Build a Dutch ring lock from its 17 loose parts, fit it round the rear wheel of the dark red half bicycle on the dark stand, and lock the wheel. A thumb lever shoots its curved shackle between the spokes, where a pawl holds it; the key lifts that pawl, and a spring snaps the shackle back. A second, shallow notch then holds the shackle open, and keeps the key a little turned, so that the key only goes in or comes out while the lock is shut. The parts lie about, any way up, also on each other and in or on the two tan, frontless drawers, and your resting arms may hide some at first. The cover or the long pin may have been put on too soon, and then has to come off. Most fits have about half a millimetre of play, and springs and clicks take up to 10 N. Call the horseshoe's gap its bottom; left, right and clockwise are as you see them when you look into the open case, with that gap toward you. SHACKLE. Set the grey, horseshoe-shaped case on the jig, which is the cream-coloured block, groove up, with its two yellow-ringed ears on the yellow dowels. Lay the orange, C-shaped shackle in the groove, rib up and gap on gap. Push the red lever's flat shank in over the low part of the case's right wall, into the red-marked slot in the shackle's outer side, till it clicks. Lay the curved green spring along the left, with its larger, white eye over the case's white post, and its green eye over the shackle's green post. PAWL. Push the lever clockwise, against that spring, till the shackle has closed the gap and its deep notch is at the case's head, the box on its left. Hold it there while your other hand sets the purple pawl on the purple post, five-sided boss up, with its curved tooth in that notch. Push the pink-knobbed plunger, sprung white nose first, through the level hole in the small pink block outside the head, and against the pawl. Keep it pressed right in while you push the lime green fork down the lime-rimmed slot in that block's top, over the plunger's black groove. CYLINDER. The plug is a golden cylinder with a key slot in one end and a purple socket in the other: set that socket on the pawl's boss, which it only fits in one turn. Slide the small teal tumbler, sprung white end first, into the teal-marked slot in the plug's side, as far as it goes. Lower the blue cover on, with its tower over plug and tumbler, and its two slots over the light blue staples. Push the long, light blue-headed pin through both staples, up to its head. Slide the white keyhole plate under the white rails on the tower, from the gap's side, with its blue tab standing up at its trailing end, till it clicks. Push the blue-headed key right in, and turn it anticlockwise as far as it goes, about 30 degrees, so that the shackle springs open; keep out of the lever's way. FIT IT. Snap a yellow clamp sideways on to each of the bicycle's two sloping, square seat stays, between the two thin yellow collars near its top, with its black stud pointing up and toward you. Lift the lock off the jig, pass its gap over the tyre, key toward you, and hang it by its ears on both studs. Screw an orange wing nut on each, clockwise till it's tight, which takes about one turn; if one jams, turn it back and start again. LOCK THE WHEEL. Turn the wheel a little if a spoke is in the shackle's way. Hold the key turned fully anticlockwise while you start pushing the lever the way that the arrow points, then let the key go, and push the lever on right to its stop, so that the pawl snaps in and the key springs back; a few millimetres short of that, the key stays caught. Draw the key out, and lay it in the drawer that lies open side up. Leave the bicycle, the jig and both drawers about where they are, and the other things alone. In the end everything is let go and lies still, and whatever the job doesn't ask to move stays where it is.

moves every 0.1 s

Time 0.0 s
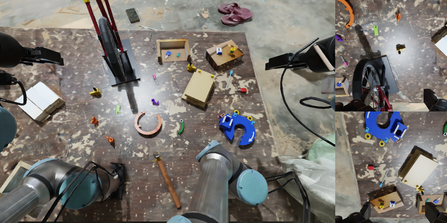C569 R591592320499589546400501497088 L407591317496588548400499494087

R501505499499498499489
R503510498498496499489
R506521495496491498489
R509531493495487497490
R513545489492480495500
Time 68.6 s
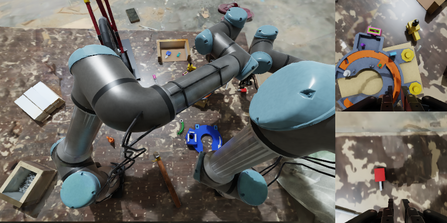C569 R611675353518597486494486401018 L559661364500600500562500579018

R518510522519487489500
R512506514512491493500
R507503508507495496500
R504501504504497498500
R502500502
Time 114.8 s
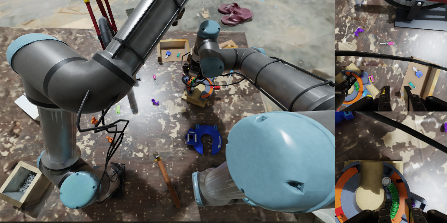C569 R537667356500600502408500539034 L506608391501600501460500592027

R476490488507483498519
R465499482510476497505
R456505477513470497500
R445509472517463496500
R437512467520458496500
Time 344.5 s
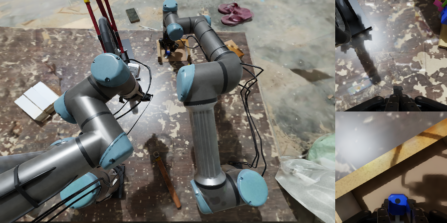C569 R502693428500600500591500460032 L471643312504597523599500483000

R500475499
R500467497501499501490
R501465491504497502490
R503465485506495503490
R505468473511490504490
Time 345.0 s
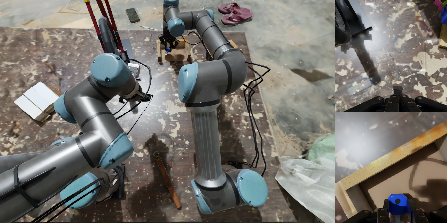C569 R502684427499600503592502461032 L471643312504597523599500483000

R508470464516486506490
R510469449522481508490
R512467437528476510490
R514463423534472512490
R516459413538468513490
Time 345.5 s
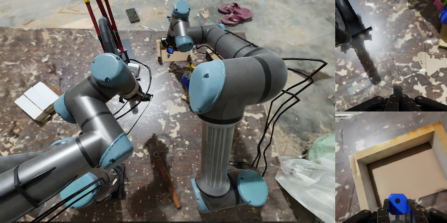C569 R505674412486596525597518483032 L471643312504597523599500483000

R517456405541466514490
R517454400543464515490
R517453397544463515490
R516452396544463515490
R516451396544463515490
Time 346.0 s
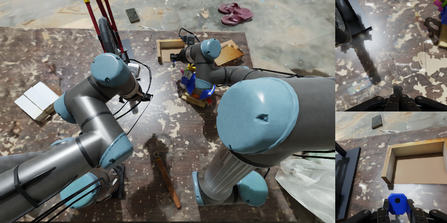C569 R511660384456573552590532530032 L471643312504597523599500483000

R515451397544464515490
R514454403541466514490
R513456410539469513490
R511462423533473511490
R510467434529477510490
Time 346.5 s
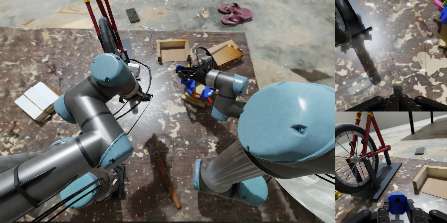C569 R516646357428542556568524570031 L471643312504597523599500483000

R507475449522483507490
R506481462517487506490
R504488475511492504490
R502493485506495503490
R501497492503498501490 L504498503499501499526
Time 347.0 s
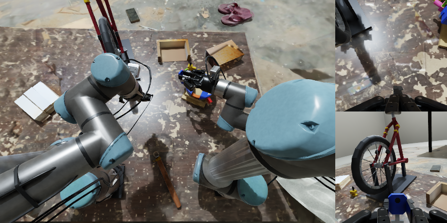C569 R517641346419528551557514581031 L471643312504597523599500483000

R501499496 L508496507498503499526
R500500498 L517490515495505498526
L525486522493507498525
L536480531489510497512
L545475539487513497500
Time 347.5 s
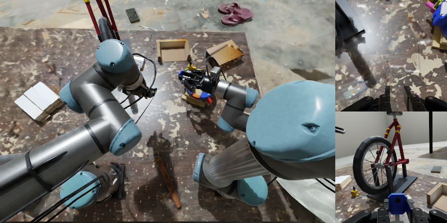C569 R517641345419528551556514581031 L476640317507598517597497477026

L555470548484515496500
L562466555482518495500
L567463559481519495500
L570462562480520495500
L567463560480519495500
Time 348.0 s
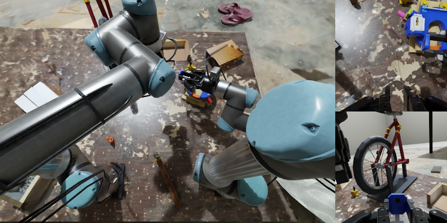C569 R517641345419528551556514581031 L495630333513599496591487461025

L564465557481518495500
L555470549483515496500
L548474543486513496500
L536481533489510497500
L528486525492508498500
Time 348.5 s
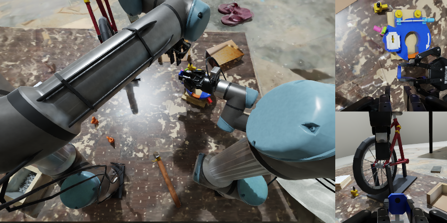C569 R517641345419528551556514581031 L511621347515596478584475451025

L518491516495505498500
L510495510497503499500
L505497505
L502499503
hold
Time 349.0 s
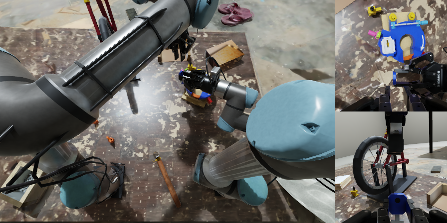C569 R517641345419528551556514581031 L514619350516595474582473449025

hold
hold
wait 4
L501506498
L502511497
L504525493
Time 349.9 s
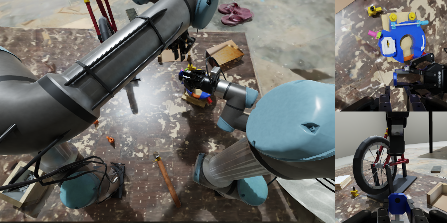C569 R517641345419528551556514581031 L514621351516595474582473449025

L507536490
L508544488
L509549486
L508545487
L507541488
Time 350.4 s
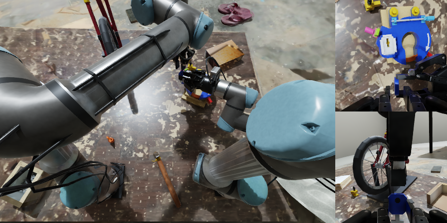C569 R517641345419528551556514581031 L516633348516595474582473449025

L506532490
L505525492
L504519493
L503516494
L502511496
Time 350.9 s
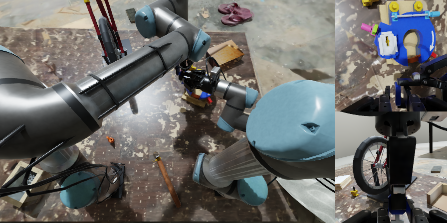C569 R517641345419528551556514581031 L518641346516595474582473449025

L502507497
L501504498
L501502498
L501501498
hold
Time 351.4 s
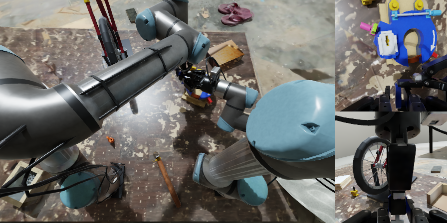C569 R517641345419528551556514581031 L518642345516595474582473449025

hold
hold
hold
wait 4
L500500501500501500474
L500500501500501500474
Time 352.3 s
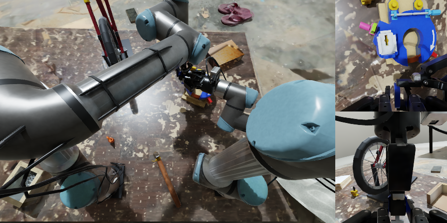C569 R517641345419528551556514581031 L518642345516595474581473449025

L500500501500501500474
hold
L500501501500500500488
L500501500500500499491
L500501500500500499491
L500501500500500499491
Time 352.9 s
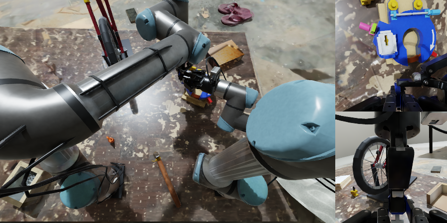C569 R517641345419528552556514581031 L518642345516595474581472448008

hold
hold
hold
hold
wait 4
R500500499500499501514
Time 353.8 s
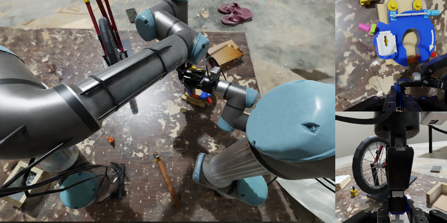C569 R518641345419528552557514581031 L518642345516595474581472448008

R500500499500499501514
R500500499500499501514
R499500500500500501514
R500500500500500500509
hold
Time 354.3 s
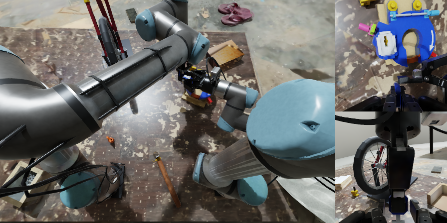C569 R517641345418527551556514582045 L518642345516595474581472448008

hold
hold
hold
hold
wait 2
R504499498
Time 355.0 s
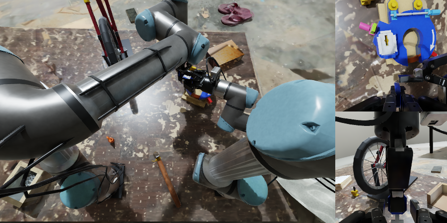C569 R518641345419527551556514582045 L518642345516595474581472448008

R508497495
R515495490
R521493486
R525491483
R528490481
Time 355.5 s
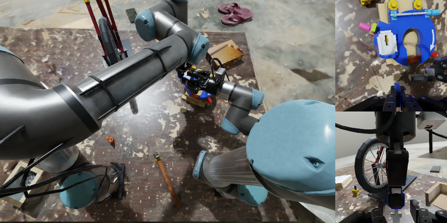C569 R522639342419528551556514582045 L518642345516595474581472448008

R525491483
R521492485
R514495489
R509497493
R505498496
